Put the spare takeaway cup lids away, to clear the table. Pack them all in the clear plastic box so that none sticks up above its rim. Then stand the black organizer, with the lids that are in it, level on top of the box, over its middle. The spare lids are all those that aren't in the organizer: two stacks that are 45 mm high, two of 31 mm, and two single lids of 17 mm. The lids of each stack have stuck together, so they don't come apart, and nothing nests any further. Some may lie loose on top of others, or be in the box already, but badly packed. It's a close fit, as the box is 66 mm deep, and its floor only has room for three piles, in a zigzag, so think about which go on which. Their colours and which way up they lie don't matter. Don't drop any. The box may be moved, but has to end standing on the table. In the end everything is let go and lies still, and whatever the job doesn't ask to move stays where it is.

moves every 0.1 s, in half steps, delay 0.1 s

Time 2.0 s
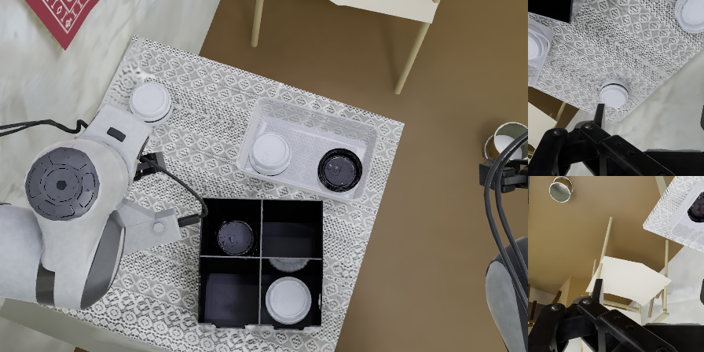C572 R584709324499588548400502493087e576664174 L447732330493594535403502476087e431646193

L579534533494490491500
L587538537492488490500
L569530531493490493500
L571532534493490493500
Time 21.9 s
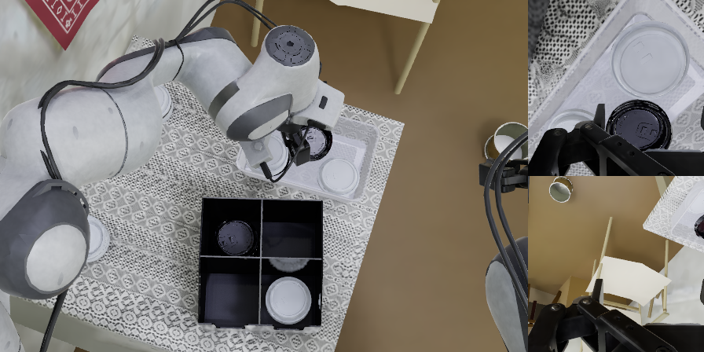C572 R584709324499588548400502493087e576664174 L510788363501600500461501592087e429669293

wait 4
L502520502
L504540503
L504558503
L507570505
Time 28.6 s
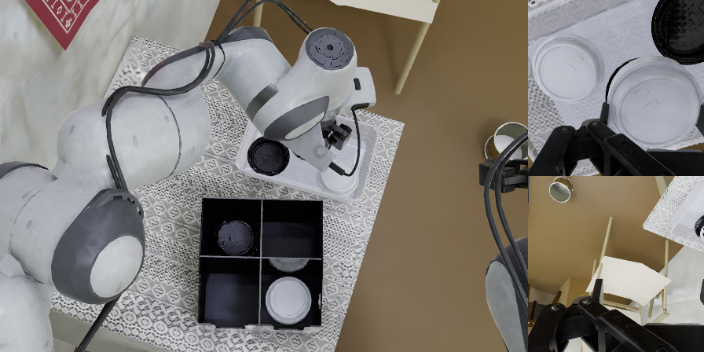C572 R584709324499588548400502493087e576664174 L522791368499600504421496562079e443674294

L510510500490496498490
L510508500490496498490
L512508500490498498490
L512508502490498498490
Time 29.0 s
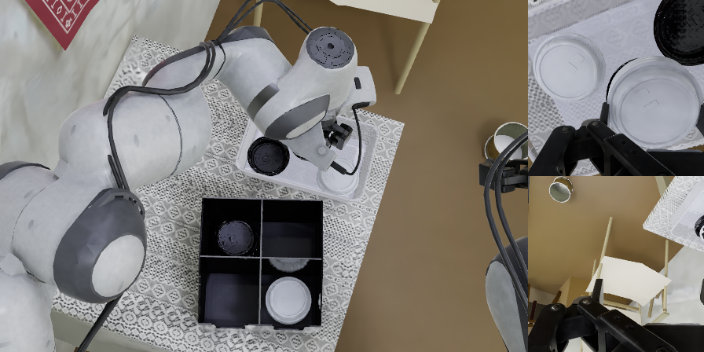C572 R584709324499588548400502493087e576664174 L523792368499600503420497560079e443674294

L510506502494500497490
L508502501
hold
L500496498
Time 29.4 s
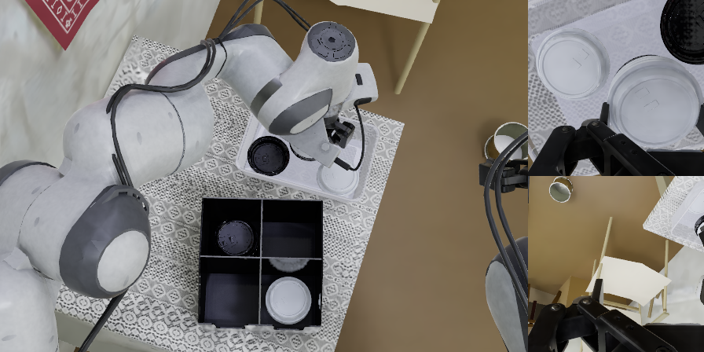C572 R584709324499588548400502493087e576664174 L524793368500600500420500559079e444676296

L498496498
L496496497
L494498499
L494498499
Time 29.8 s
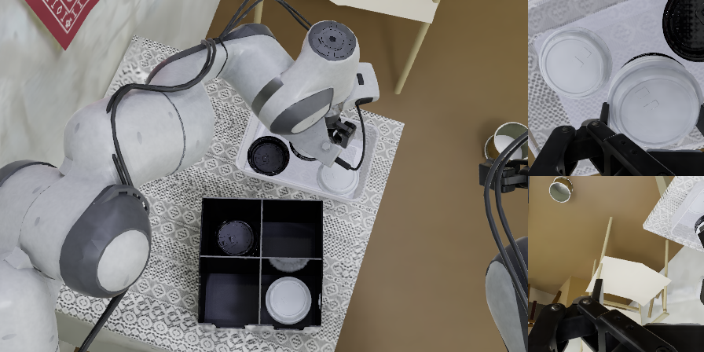C572 R584709324499588548400502493087e576664174 L525793368500600500420500560079e444677296

L494498499
L496498497
L497500495
L499500496
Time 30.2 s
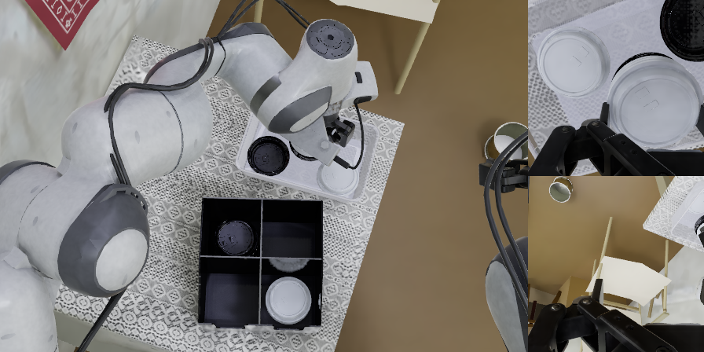C572 R584709324499588548400502493087e576664174 L524792369500600500420500560079e443677296

L497500495
L498498498
L498498498
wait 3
L498502502
L499508504
L499512506
L499518508
L500516508
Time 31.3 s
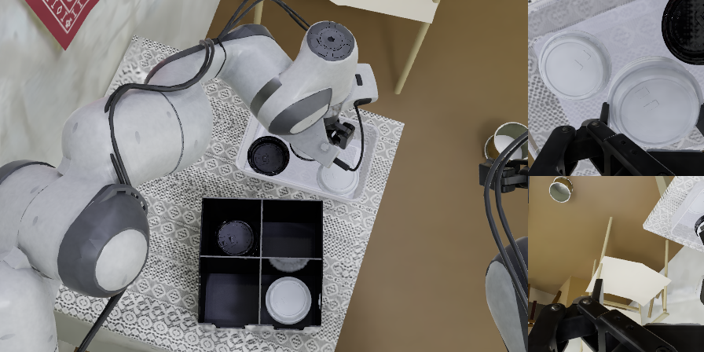C572 R584709324499588548400502493087e576664174 L524793368500600500420500560079e443677296

L500516510
L504514509
L504514509
L504512509
L504512509
L506512509
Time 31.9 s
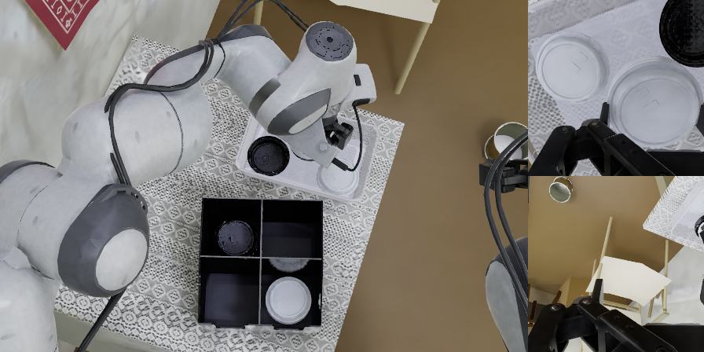C572 R584709324499588548400502493087e576664174 L523794368500600499420500560079e443677296

L509510508
L509508508
L509504508
L507500507
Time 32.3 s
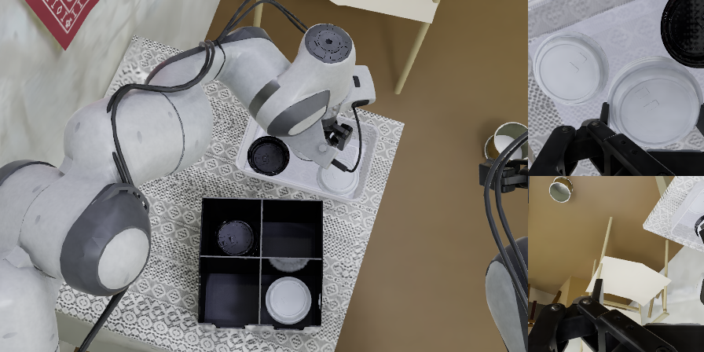C572 R584709324499588548400502493087e576664174 L523795368500600500420500560079e444677296

L503498507
L501498506
hold
hold
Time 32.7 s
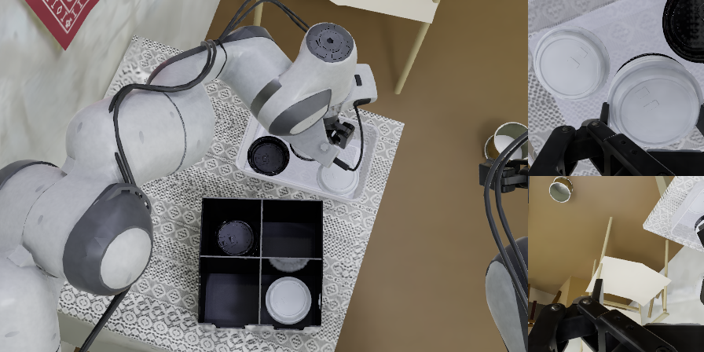C572 R584709324499588548400502493087e576664174 L524795369501600500420500560079e444678296

hold
hold
L498500500500502502514
L498500500500502502508
L498500500500502502508
